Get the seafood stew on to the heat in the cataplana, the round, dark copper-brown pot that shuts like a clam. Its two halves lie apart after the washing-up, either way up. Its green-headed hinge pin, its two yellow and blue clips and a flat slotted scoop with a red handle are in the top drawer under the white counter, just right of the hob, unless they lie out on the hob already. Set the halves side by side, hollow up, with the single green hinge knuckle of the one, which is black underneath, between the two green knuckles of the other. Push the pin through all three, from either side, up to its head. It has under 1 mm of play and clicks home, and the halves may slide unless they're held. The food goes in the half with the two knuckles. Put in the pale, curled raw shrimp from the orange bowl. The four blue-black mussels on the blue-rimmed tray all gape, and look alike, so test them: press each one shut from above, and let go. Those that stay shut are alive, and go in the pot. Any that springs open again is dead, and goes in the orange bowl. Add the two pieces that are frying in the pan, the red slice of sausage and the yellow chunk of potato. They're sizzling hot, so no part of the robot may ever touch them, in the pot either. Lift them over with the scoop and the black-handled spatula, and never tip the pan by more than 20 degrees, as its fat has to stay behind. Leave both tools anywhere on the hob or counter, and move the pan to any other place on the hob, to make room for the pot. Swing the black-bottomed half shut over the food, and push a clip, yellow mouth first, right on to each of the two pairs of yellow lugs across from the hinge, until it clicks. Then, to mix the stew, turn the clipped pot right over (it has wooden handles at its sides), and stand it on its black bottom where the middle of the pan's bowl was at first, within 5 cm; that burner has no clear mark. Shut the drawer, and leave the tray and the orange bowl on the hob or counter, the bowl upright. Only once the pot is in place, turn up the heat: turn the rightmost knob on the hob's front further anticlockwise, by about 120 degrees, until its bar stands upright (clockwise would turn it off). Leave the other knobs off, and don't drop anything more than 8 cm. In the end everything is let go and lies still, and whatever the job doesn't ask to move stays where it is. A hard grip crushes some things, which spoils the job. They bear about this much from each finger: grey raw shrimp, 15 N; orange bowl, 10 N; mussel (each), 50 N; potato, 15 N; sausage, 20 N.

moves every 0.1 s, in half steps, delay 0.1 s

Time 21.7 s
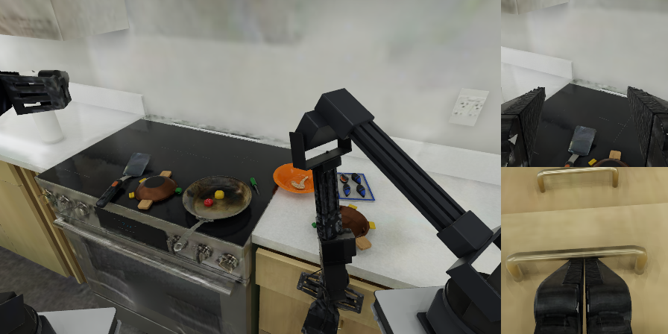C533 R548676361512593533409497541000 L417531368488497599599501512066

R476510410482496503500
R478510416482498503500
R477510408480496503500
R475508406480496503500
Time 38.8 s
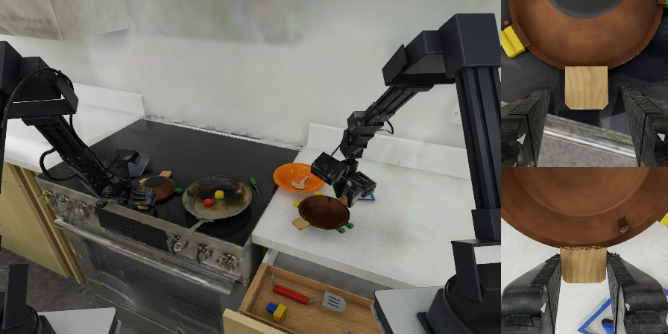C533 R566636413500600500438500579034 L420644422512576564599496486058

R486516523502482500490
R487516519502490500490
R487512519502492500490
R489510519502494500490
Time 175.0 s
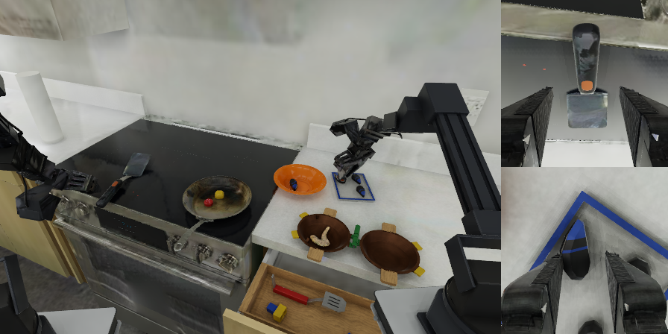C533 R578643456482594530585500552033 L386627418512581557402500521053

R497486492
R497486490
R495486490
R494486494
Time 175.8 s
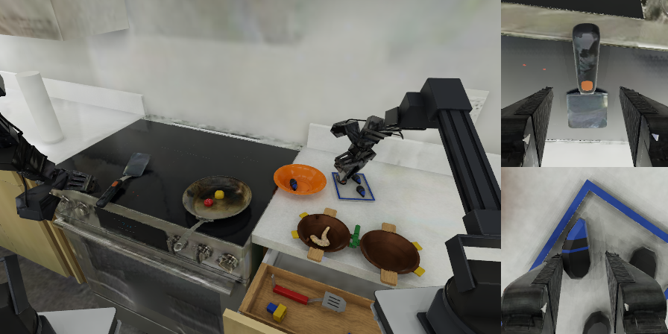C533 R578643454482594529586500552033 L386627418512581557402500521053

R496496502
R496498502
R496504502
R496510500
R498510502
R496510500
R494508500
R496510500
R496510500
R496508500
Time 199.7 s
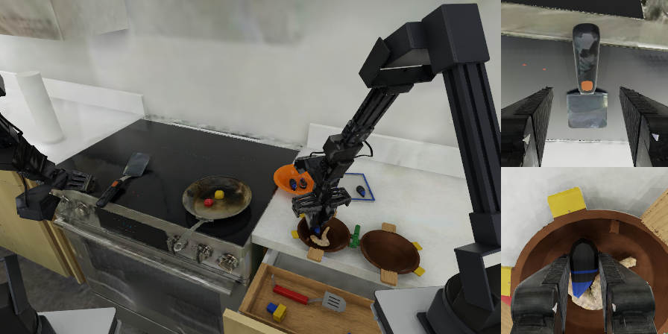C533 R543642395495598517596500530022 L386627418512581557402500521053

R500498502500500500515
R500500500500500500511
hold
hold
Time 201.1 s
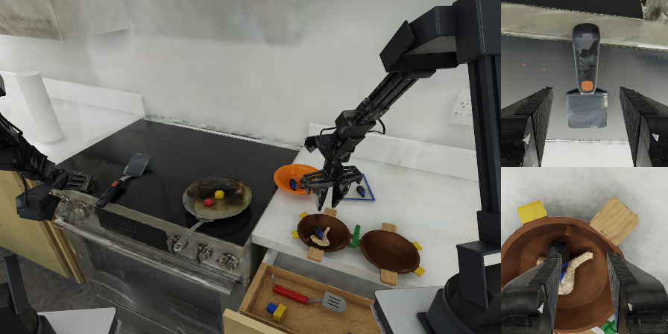C533 R552629404497599513596500527036 L386627418512581557402500521053

R563496569496510498500
R561496569496508500500
R561496571496506500500
R563494571498506500500
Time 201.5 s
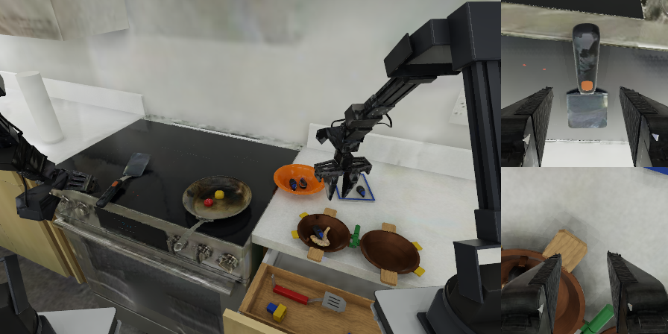C533 R564629416499600509597499523036 L386627418512581557402500521053

R563494571498506500500
R561492571
R563492571500504500500
R563490571
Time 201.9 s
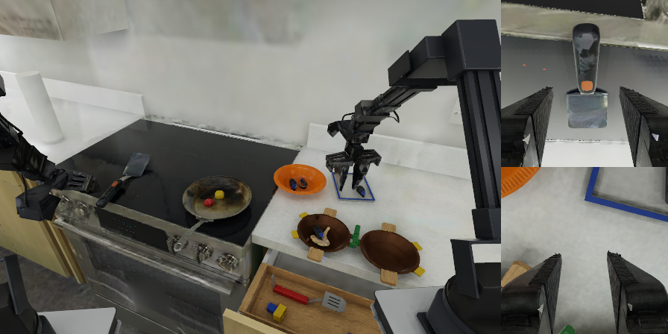C533 R574630426499600507598499521036 L386627418512581557402500521053

R559490566502504502500
R543488549
R537488541
R533488542
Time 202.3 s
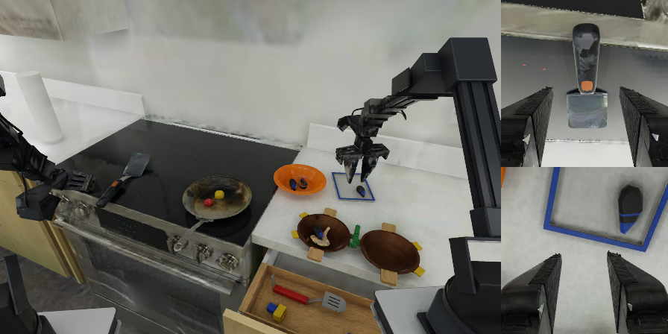C533 R580630433498600506598500520036 L386627418512581557402500521053

R529490538
R532488534
R528488530506502500500
R524486528506502500500
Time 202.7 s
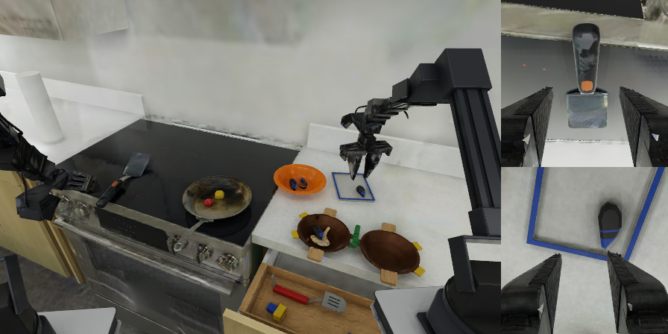C533 R584630437498600506598500520036 L386627418512581557402500521053

R520486526
R520486524
R520486524
R520486524
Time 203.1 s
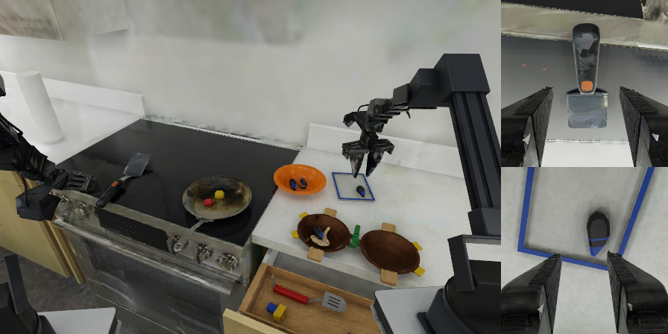C533 R586630440498600507598500520036 L386627418512581557402500521053

R517486519
R513486515
R509486513
R509486511
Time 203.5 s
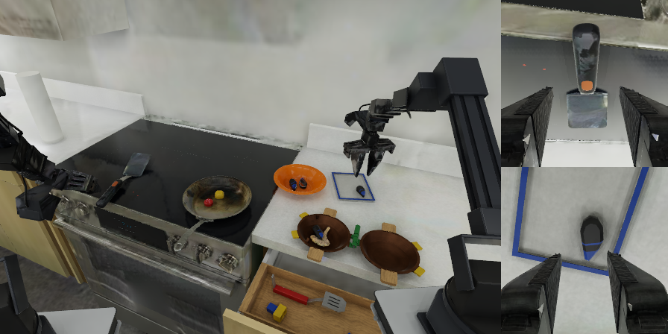C533 R587630441498600507598500519036 L386627418512581557402500521053

R507488509
R506492506
R504492504
R502494502
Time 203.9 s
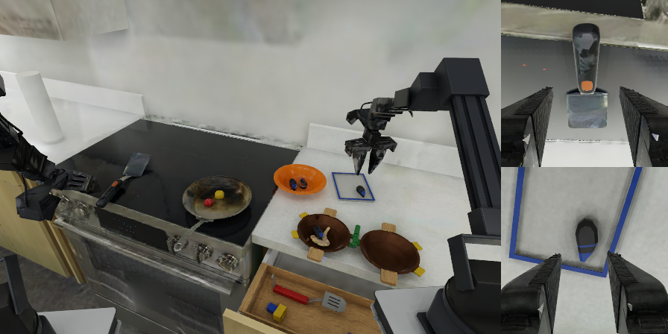C533 R588629442498600508598500519036 L386627418512581557402500521053

R500496502
R500496502
hold
R500496502
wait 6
R498514496
R499530492
R497542488
R495556482
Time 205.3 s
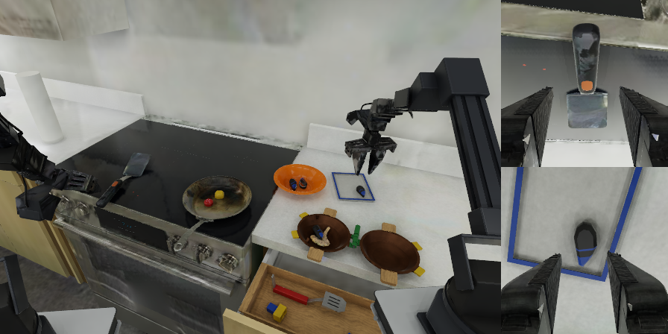C533 R588630442498599510598500519036 L386627418512581557402500521053

R497560482
R495560482
R497556482
R497544484
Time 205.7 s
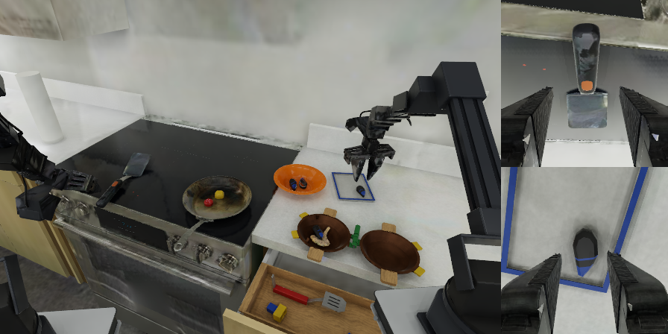C533 R588637442498599511598499519036 L386627418512581557402500521053

R497540486
R497538486
R497538488
R497536492
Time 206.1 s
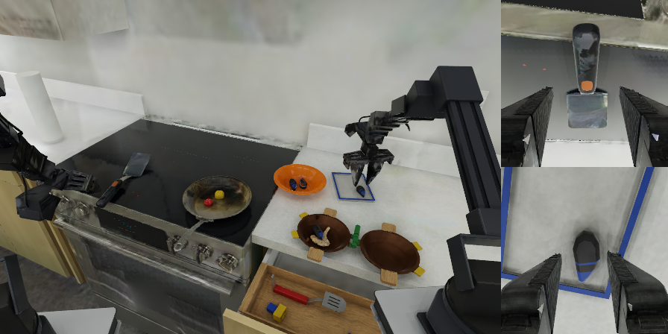C533 R588640441498600510598500519036 L386627418512581557402500521053

R497536492
R499532492
R499526492
R498520494
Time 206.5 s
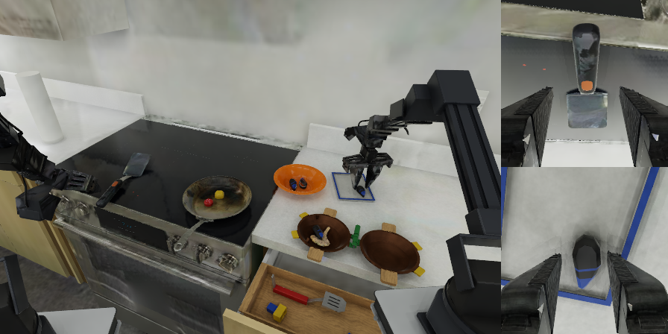C533 R588643441498600510598500519036 L386627418512581557402500521053

R496518494
R497516492
R499518492
R497516492
R496514494
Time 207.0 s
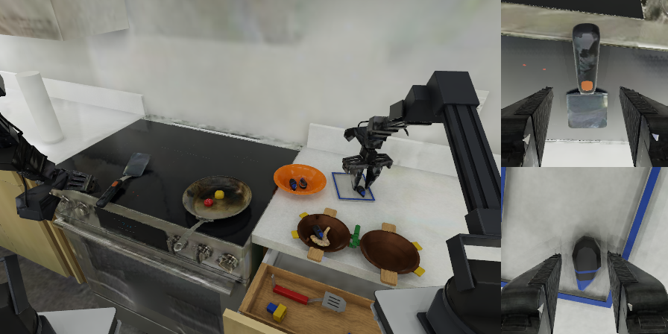C533 R588644440498600509598500519036 L386627418512581557402500521053

R498508496
R498506496
hold
hold
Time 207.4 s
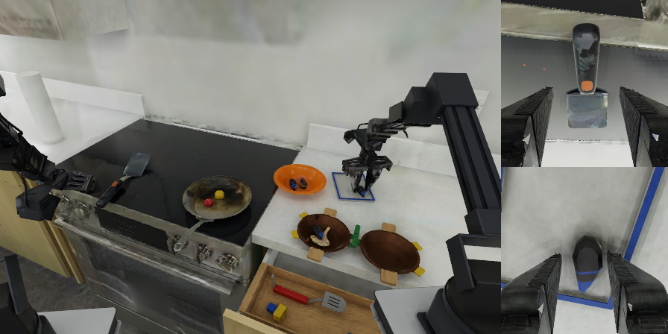C533 R588645440498600509598500519036 L386627418512581557402500521053

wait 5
R500500500500500498477
R498500500500500500477
R500502498500500500487
R498502498500500500492
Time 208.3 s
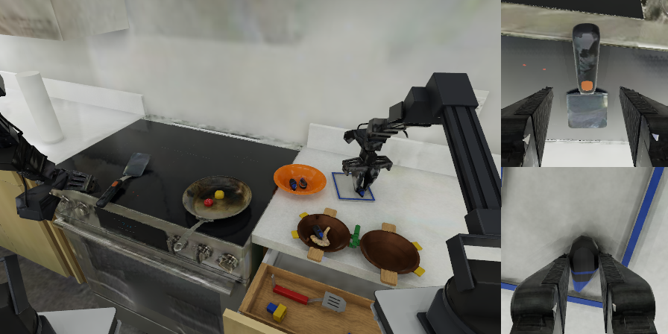C533 R588645440498600509598500519022 L386627418512581557402500521053

R498500500500500500492
R500500500500500500492
R497458492
R491414487
R474398468504502498490
R457402455510504499490
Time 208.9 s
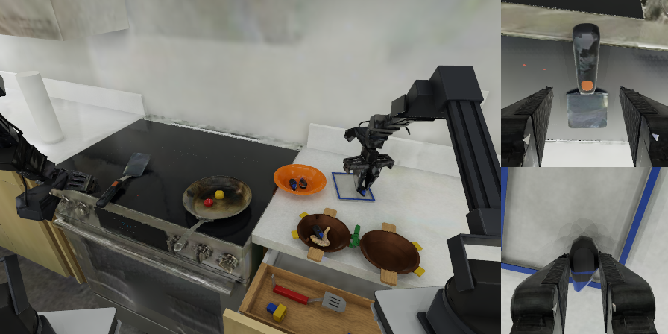C533 R587635434498600507598500517022 L386627418512581557402500521053

R444428444508500499490
R440450442506498498490
R444460444
R446466442506496498490
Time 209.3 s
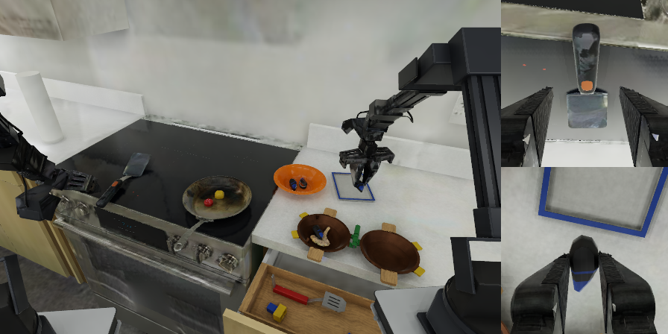C533 R577628423499600509598499518022 L386627418512581557402500521053

R448470440506496500490
R455474451506498500490
R454478449506498500490
R450482442508496501490
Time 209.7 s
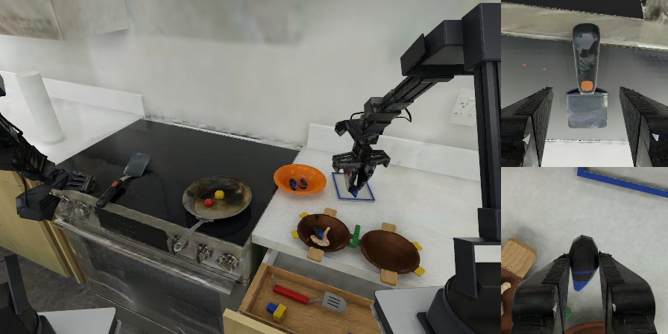C533 R571626415499599511598499518022 L386627418512581557402500521053

R448484440508494501490
R446486440508494501490
R446490436506494500490
R456492447506494500490
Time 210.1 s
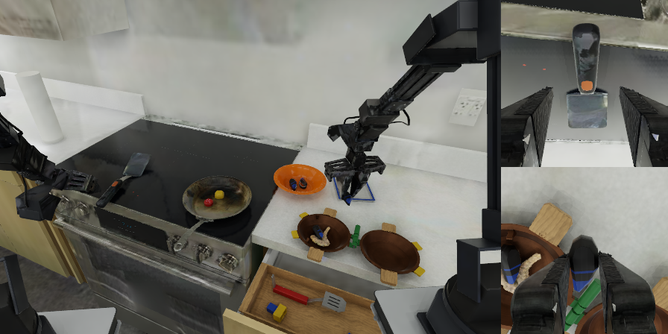C533 R562624404498599515598499521022 L386627418512581557402500521053

R454498445504492500490
R452504440502490500490
R446506436502488502490
R448522436502490502490
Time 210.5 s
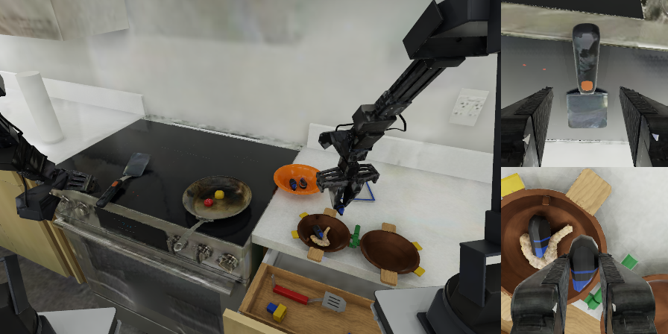C533 R554625392496598517596499526022 L386627418512581557402500521053

R454532443502492502490
R463536451500494500490
R478542466
R489548479
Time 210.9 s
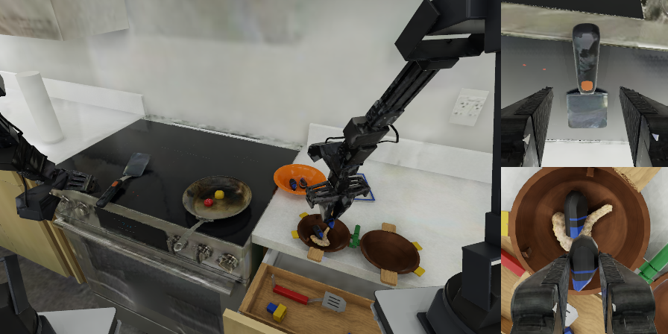C533 R548629387495598519596499529022 L386627418512581557402500521053

R497546486
R497542488
R497536488
R497530488
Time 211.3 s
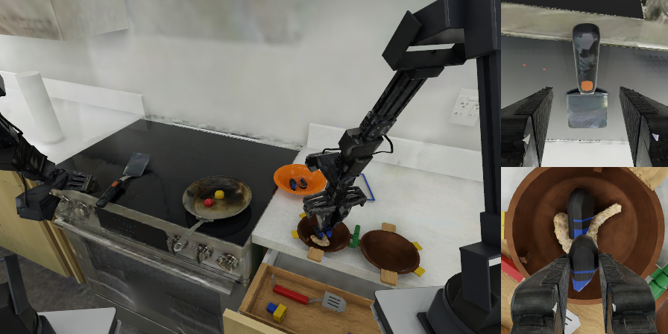C533 R548636386495598518596499529022 L386627418512581557402500521053

R495528488
R495526490
R495526490
R495524492
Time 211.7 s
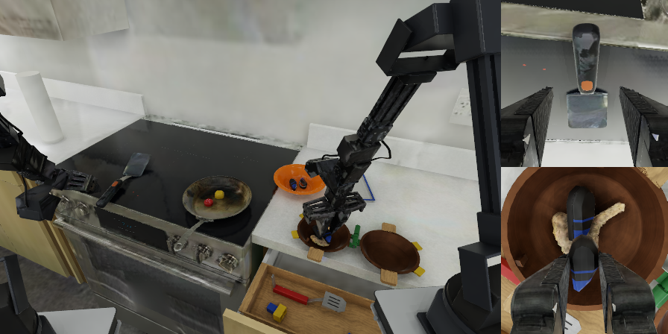C533 R548639385495598518596499529022 L386627418512581557402500521053

R494516494
R494512494
R494510496
R494510496
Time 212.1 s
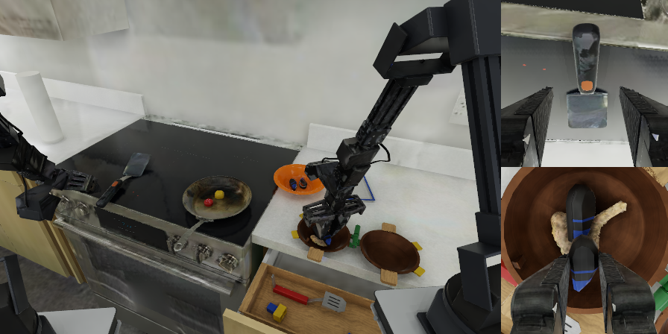C533 R548640385495598518596499529022 L386627418512581557402500521053

R494508496
R494508496
R496506496
R496504498
hold
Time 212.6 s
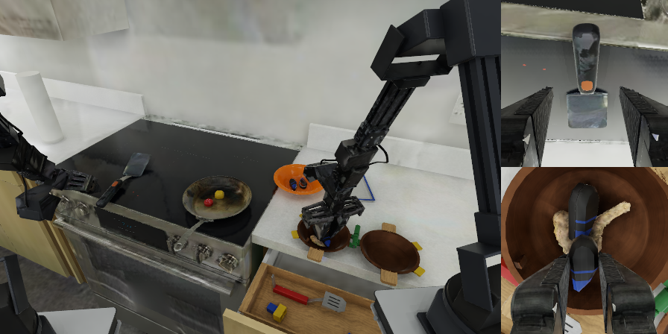C533 R548641384495598517596499529022 L386627418512581557402500521053

hold
hold
hold
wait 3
R500500500500500500515 L532496500498508502477
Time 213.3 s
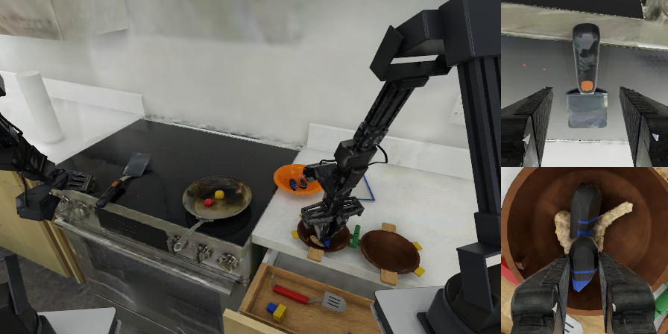C533 R547641384495598517596499529022 L386627418512581557402500521053

R500500500500500500515 L562492500496518504477
R500500500500500500511 L584486502496524506488
L572480505498520504500
L570478505500520506500
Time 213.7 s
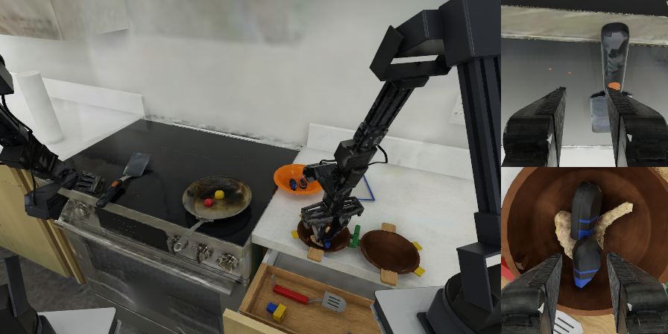C533 R547641384495598517596499529036 L396627418516583553405499531032

L572478503500522506500
L584478502498528506500
L570480503500522506500
L568482499500522506500
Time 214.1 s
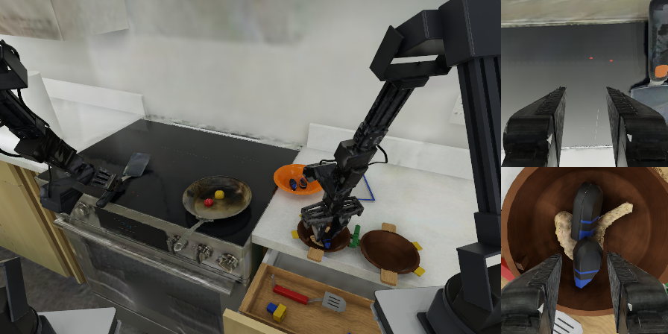C533 R547641384495598517596499529036 L408626418520585549410497543032

L573486493498522506500
L585482492498526506500
L571486493498522506500
R498470502 L569488489498524506500
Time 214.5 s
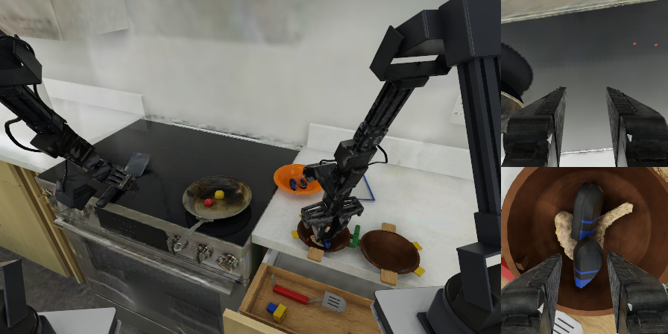C533 R547641384495598517596499529036 L420625417524586545416495554032

R494440504 L571492483498524506500
R491414507 L582492480497528508500
R492436505 L563490487500520506500
R492460503498508504500 L561494482498522506500
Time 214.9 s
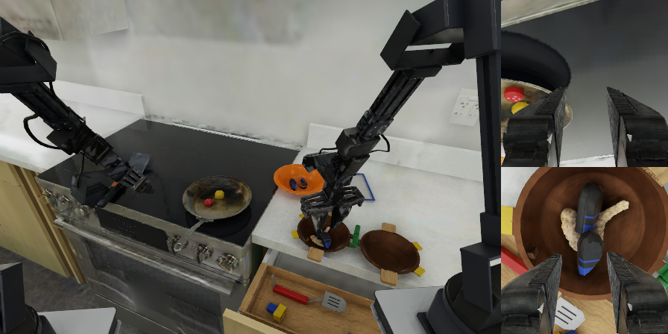C533 R546631385496598517596499529036 L432625414526588539424494565032

R490472503495516508500 L566498477497524508500
R487470509495522510500 L580498472497528508500
R491474511498516506500 L564498479498522506500
R491476513497518508500 L564498479498522506500
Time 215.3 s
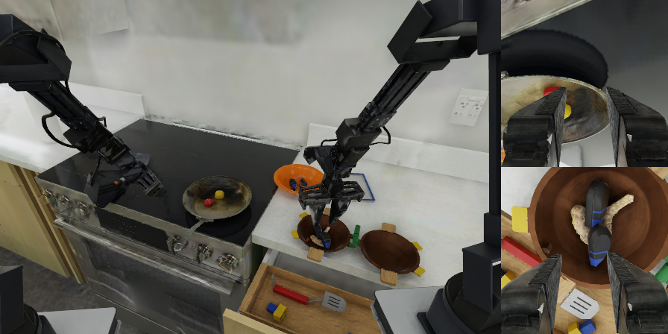C533 R544628385494599513598504520036 L443626411528590533434493575032

R489476515497522510500 L566500473497524508500
R487474517495526512500 L579502468497528508500
R493478514497520508500 L564498475500524506500
R493478516497520508500 L564500475500524506500
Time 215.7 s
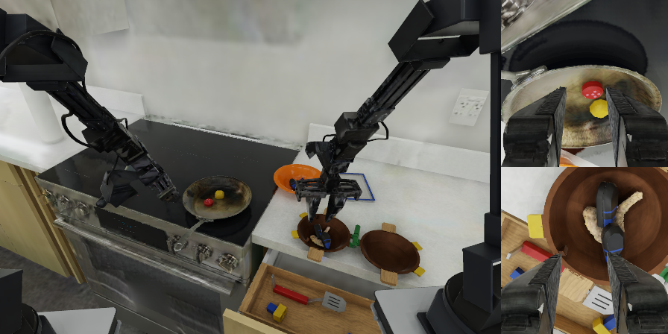C533 R541626386490599510599509507036 L455627406529592527446492584032

R491476517495524510500 L566502471499526508500
R487472519495528512500 L579504466499530508500
R495478518497520510500 L562502474500522506500
R493478518497518510500 L560506470497522508500
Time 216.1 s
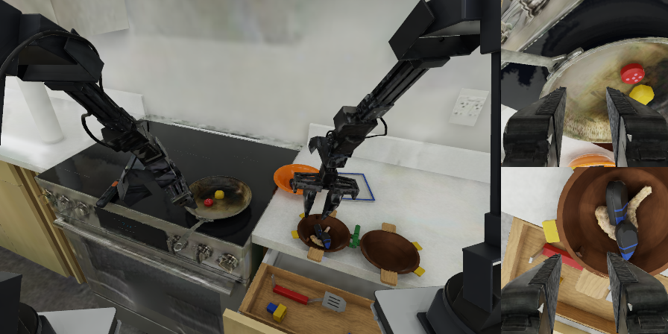C533 R539624387486599508599514495036 L465627402529593524457490590032

R488474521495522512500 L563510466499526508500
R486472521493526514500 L577512463499532510500
R493478518497518510500 L558512474500524506500
R495480518495518510500 L556514470499524508500
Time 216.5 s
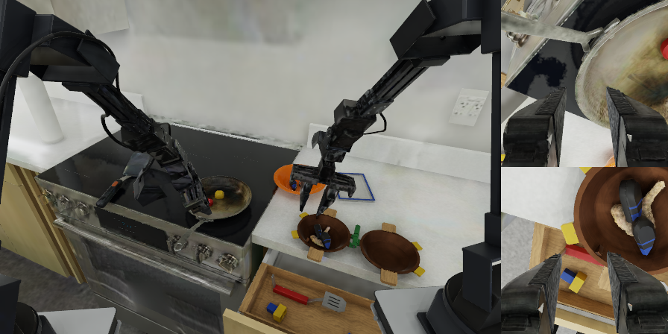C533 R536621389481598505596520482036 L476628396527594519472489595032

R489478517493522512500 L558518468501526508500
R486476521491526513500 L575520461501532510500
R487478519489526515500 L582520454501534510500
R487478519489526515500 L578524451501534510500
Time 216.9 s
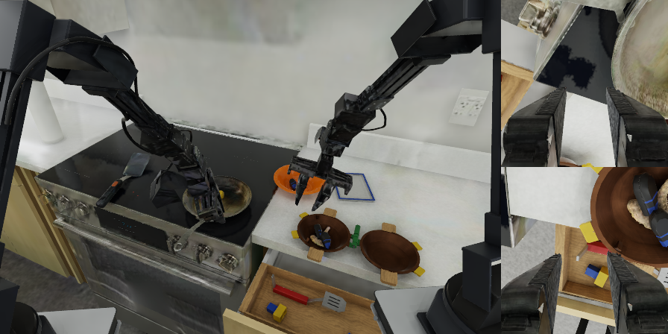C533 R533618391475597503592525470036 L485631391525596515486488598032

R487482515487526515500 L574524451501532510500
R487484517487524515500 L570526451501532510500
R487482517487524517500 L568530447501534512500
R487482517487524517500 L568530445503534512500
